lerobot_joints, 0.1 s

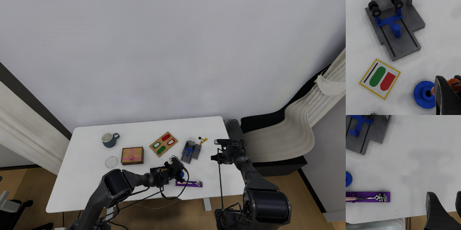R joints -10 82 -39 1 36 -3, 267 -340 232, 24 -3 -97, -11 -99 0, 24. L joints -56 132 -65 -18 -17 14, 282 -120 115, 43 -56 -71, -79 -61 1, 12. Camera -44 -66 1058, 61 -4 -79, -9 -100 -2
{"right_j1.pos": -9.8, "right_j2.pos": 82.5, "right_j3.pos": -39.3, "right_j4.pos": 1.3, "right_j5.pos": 36.4, "right_j6.pos": -2.9, "right_grip.pos": 24, "left_j1.pos": -56.1, "left_j2.pos": 131.6, "left_j3.pos": -64.6, "left_j4.pos": -17.8, "left_j5.pos": -17.5, "left_j6.pos": 13.6, "left_grip.pos": 12}

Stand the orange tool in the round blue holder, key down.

{"right_j1.pos": -9.8, "right_j2.pos": 82.5, "right_j3.pos": -39.3, "right_j4.pos": 1.3, "right_j5.pos": 36.4, "right_j6.pos": -2.9, "right_grip.pos": 25, "left_j1.pos": -55.6, "left_j2.pos": 133.0, "left_j3.pos": -64.8, "left_j4.pos": -16.5, "left_j5.pos": -18.1, "left_j6.pos": 12.3, "left_grip.pos": 0}
